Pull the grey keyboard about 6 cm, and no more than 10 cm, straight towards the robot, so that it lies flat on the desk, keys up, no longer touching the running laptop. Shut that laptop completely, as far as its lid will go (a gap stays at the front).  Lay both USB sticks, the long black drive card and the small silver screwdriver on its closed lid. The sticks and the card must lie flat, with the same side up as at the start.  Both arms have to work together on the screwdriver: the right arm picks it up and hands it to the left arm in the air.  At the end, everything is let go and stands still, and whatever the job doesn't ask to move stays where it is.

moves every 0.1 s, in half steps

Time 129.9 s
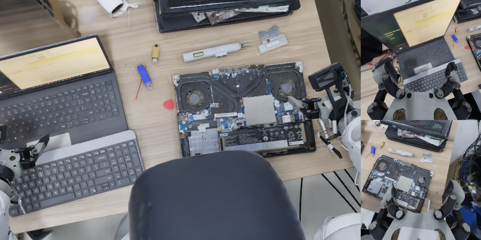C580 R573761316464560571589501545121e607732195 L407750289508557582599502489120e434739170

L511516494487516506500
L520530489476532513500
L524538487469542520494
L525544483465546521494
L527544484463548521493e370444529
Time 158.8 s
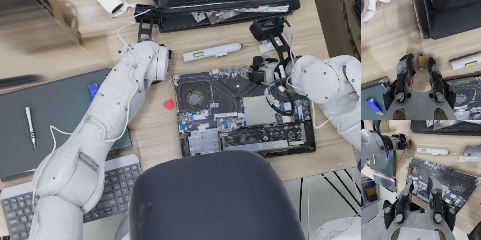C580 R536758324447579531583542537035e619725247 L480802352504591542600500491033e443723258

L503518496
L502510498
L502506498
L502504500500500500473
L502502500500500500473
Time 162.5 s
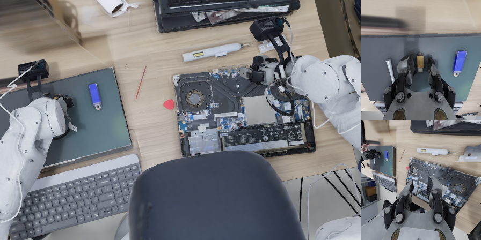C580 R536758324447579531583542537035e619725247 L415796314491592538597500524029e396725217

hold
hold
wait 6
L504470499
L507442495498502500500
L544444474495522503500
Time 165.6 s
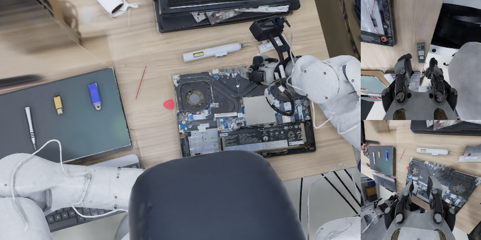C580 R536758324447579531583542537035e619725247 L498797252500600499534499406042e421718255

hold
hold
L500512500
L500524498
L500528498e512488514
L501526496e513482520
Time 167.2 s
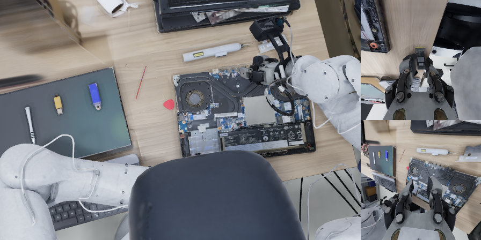C580 R536758324447579531583542537035e619725247 L498804252500600499534499406019e424714259

L500482500
L500464500
L502436502
L502420502e496444530
L504446503e500456524
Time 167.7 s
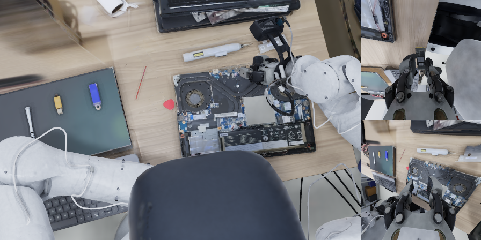C580 R536758324447579531583542537035e619725247 L498792251500600499535499406019e422708262

L503480507
L500500498
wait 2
L473498518498502500490
L446496539
L414494564500502500490
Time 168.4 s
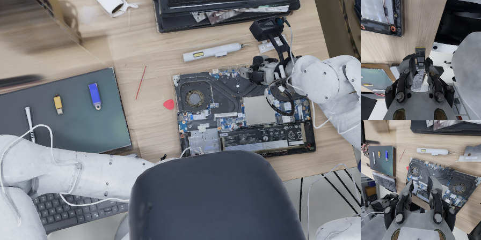C580 R536758324447579531583542537035e619725247 L491791256500600498532498405019e416703261

L401492570500504500490e417440476
L392492577500502500490e420438470
L389492579500502500490
L385494580500502502490
L385494580500502502490
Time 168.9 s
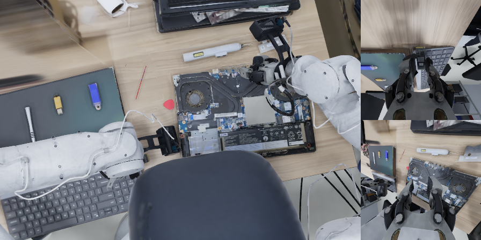C580 R536758324447579531583542537035e619725247 L465789274501600497527496404019e398691253

L387494580500502502490
L385494580498502502490e461486460
L394498575e471498465
L403504569500498500490
L442524540
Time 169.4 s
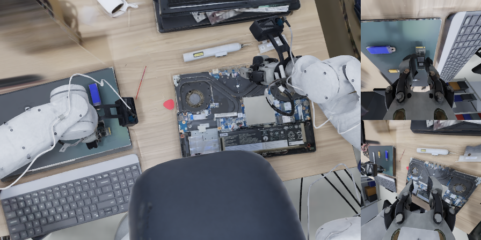C580 R536758324447579531583542537035e619725247 L441789291501600495524495403019e391688246

L471540518
L496540497
L499530496
L498514500500500500517
L496506499500500500517
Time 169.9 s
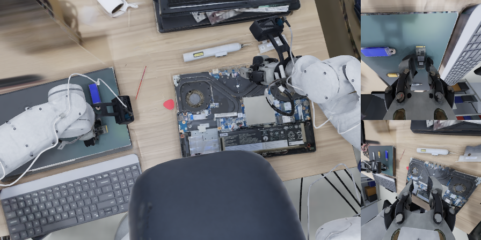C580 R536758324447579531583542537035e619725247 L439795292501600496524495403027e392690247

L496502499500500500514
L496502499
L496502499
L496502499
hold
hold
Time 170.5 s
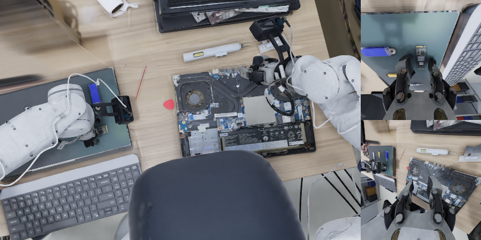C580 R536758324447579531583542537035e619725247 L439796293501600496524495403035e392690246

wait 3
L498470498
L498442498
L485412482
L469400463
L450408440502500500508
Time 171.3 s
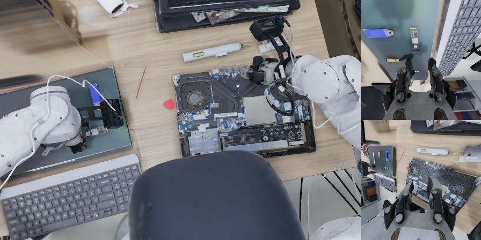C580 R536758324447579531583542537035e619725247 L433779286501600495524495403037e385682237

L442418429502500500508e447470391
L440428425500500498509e455476382
L444432427502500498505
L456444443502500500506
L468456457
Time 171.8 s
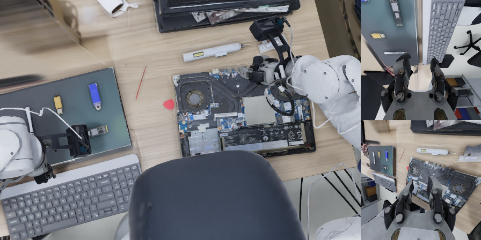C580 R536758324447579531583542537035e619725247 L419764269501600495524495403048e376676212

L485476482
L496490497
L502496500
L502496500
L502498502
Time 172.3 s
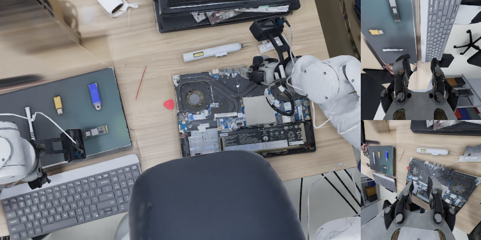C580 R536758324447579531583542537035e619725247 L418762267501600495524495403049e375675208

L502498502
hold
hold
hold
hold
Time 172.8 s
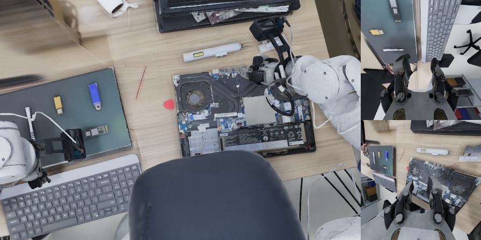C580 R536758324447579531583542537035e619725247 L418762267501600495524495403049e375675208

hold
hold
hold
hold
hold
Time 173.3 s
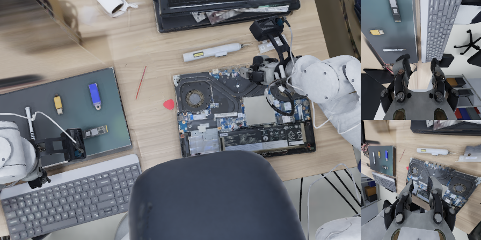C580 R536758324447579531583542537035e619725247 L418762267501600495524495403049e375675208

done
